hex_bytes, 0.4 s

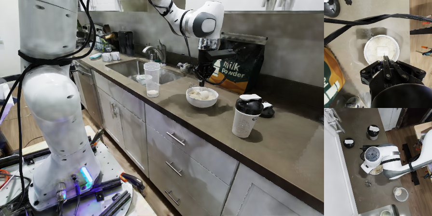R 202 311 761, -2 100 -1, -90 -2 -43, 3. Camera 432, 0 51 86, 100 0 0

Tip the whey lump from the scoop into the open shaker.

8008A458C68D804800FF2
